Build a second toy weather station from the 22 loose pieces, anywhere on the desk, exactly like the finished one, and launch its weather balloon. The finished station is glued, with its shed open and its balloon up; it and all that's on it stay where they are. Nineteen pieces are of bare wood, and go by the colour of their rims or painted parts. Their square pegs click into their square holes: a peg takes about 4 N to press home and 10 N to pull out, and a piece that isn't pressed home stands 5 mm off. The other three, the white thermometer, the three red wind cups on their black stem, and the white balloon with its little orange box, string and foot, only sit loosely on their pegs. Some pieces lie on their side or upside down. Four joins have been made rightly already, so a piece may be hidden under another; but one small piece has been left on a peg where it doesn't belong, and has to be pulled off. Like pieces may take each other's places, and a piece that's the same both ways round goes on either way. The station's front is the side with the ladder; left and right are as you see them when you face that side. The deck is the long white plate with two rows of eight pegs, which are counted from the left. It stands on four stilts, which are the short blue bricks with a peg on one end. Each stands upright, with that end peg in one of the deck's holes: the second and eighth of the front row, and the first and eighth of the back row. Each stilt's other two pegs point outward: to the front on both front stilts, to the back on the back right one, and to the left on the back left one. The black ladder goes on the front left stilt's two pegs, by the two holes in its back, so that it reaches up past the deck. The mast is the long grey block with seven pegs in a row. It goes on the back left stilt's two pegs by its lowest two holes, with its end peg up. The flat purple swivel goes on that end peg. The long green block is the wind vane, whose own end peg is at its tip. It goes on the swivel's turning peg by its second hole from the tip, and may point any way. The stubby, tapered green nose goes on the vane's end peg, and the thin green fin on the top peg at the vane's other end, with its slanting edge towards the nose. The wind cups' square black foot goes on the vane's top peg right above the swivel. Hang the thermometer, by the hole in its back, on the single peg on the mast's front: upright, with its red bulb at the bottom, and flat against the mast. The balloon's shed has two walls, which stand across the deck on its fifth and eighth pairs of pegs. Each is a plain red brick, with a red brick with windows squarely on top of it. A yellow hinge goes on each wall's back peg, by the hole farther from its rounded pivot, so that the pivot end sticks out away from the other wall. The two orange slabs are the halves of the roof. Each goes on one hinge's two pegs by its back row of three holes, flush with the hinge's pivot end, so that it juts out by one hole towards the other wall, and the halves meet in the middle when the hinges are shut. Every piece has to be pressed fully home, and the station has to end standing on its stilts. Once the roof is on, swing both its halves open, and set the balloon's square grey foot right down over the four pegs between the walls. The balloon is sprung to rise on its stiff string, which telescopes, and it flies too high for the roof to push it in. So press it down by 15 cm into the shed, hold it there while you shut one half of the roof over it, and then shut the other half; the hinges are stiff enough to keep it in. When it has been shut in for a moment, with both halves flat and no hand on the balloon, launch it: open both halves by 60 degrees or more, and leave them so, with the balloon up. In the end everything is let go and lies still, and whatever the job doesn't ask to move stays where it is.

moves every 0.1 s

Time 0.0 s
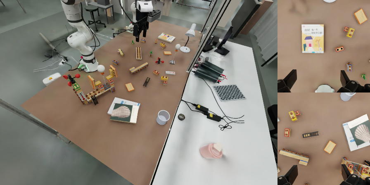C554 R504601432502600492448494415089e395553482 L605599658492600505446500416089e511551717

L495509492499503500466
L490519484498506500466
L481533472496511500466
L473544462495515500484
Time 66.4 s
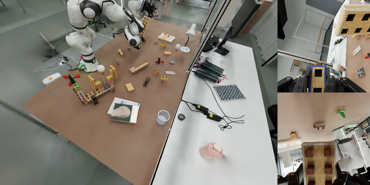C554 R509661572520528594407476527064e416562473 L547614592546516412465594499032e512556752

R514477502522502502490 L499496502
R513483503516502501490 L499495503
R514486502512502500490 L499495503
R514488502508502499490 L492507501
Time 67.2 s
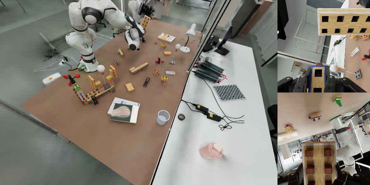C554 R509658572520516597407471524064e420566467 L541622591546514413466594497032e514555747

R514488501504501499490 L457581485
R514489501504501499490 L456584483
R513489501504501499490 L456585482500500500490
R513489501504501499490 L458583481
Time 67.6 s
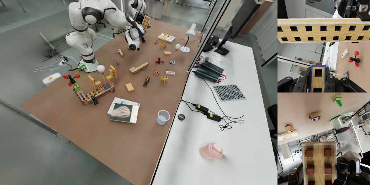C554 R509658572520516597407471524064e420566467 L528643588547514413467594497032e508551727

R513489501504501499490 L459581482
R513489501504501499490 L463571479500500500490
R513489501504501499490 L468561476
R511491501504501500490 L476541469
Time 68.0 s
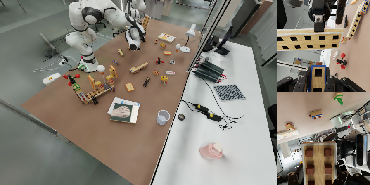C554 R511657572521515597407472524064e420566467 L517662584548513413469595498032e495552704

R508494501503501500490 L484526466
R504497501 L492514474
R502499501 L498508484499500503490
L499508494499500504490
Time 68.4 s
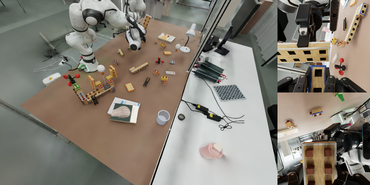C554 R512656572521513597407471524064e421567466 L514665576548511413471596497032e488556695

L499509499500500504490
L500509501500500504490
L500509501500500504490
L500509501500500504490
L500509501500500504490
L500509501500500504490
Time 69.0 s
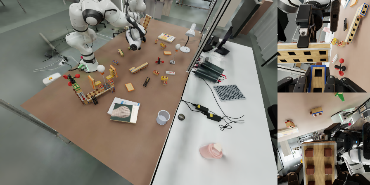C554 R512656572521513597407471524064e421567465 L514665576548511413470595496032e488556694

L500509501500500504490
L500509501
L501506500
L501504500
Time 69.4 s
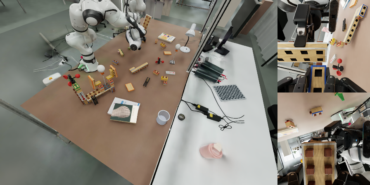C554 R512655572521513597407471524064e421568465 L514667576547512413468595496032e488556694

L501503499
L502502499
L502502499
L502502499
L502502499
L502502499
L501502499
hold
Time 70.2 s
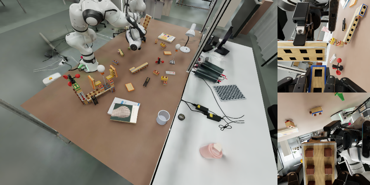C554 R512655572521513597407471524064e421568465 L514667576548513413468595496032e488556694

hold
hold
hold
L499500495
L499500492
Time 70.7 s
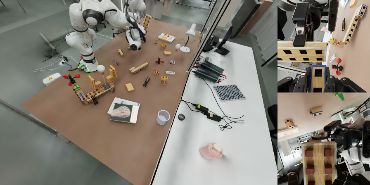C554 R512656572521513597407471524064e421568465 L514667576548513413467594496032e488556693

L499499492
L500500493
L500500495
L500500496
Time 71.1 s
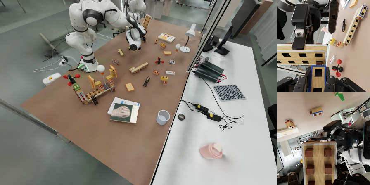C554 R512656572521513597407471524064e421568465 L514667574547513413467594496032e487557692

L499500497
L499499497
L499499498
hold
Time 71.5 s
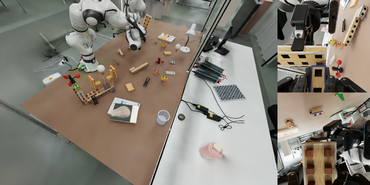C554 R512656572521513597407471524064e421568465 L514667573547513413467594496032e487557692

L500499498
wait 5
L500499500
hold
L499499500
hold
hold
L499500500
hold
hold
L499500499
L499501499
L500501499
hold
L501500499
hold
L500499499
hold
L500499499
L499499498
hold
hold
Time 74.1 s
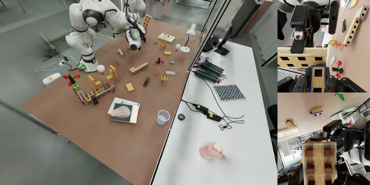C554 R512656572522513597407471524064e421568465 L513667572547513413467594496032e487557691

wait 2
L499499497500501500490
R500500500 L499500494500501501490
R500500502 L498499492
R500500505 L497498490499502501490
R499500507 L497497489498503501490
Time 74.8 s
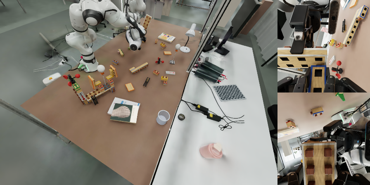C554 R513656572522513597408471525064e421568465 L514667571547514413466594497032e487557691

R498500510 L496496489498504500490
R498500511501498500490 L495495488498503498490
R497500513 L494494487498501497490
R497499513 L494494487497501497490
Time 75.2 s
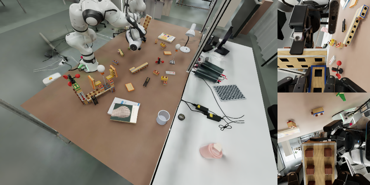C554 R513656571523514596408471526064e421568465 L514667571548514413467594497032e487558691

R497499513 L494494488496500498490
R497499514 L494494489495501502490
R497499514501497500490 L495493490495502506490
R496498514501497499490 L494493491496504506490
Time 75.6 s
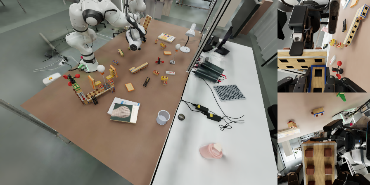C554 R513656571523514596408471526064e421568465 L514667570548513413467594496032e486558690

R496498514501497499490 L494493491496505505490
R497498514501497499490 L494493491497504503490
R496498514501497499490 L494493491498503500490
R496498515501497499490 L494493491498503500490
